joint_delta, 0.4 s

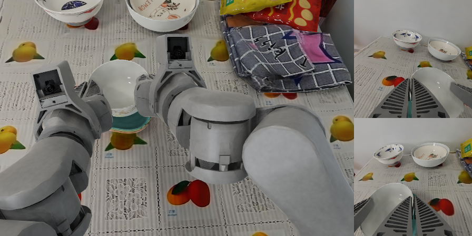R joints -32 11 -29 -93 38 -55 -44, 640 111 94, 72 22 -66, 16 -98 -15, 5. L joints 55 0 -1 -122 -23 59 22, 624 230 94, 83 4 -56, 16 -97 16, 5. Camera 265 110 574, 50 -9 -86, -7 -100 7

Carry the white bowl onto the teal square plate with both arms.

R502478481518521532499495 L509506507520506473492495
